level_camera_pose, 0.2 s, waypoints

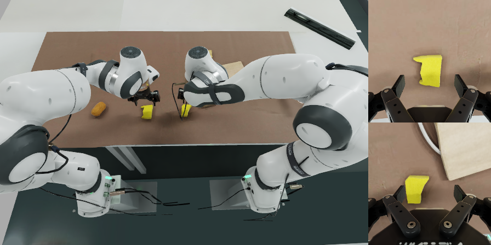R 62 861 526, 0 100 1, 100 0 -6, 88. L -172 855 507, 0 100 -1, 100 0 -1, 87. Camera 920, 2 90 43, 100 -2 0
R515715381500600501600500494088 L457714377500600499600500499087

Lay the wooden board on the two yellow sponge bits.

R538712384499600500599501513087 L464712377499600498600501499088
